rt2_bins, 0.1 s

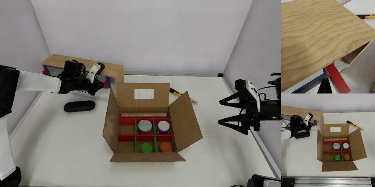R 190 -279 274, 30 85 -42, -94 33 0, 85. L 482 172 125, 60 -60 -52, -70 -71 1, 0. Camera -183 -18 678, 74 0 -67, 2 -100 2

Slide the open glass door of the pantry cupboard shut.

0 128 128 128 128 128 128 24 127 125 128 128 128 128 255
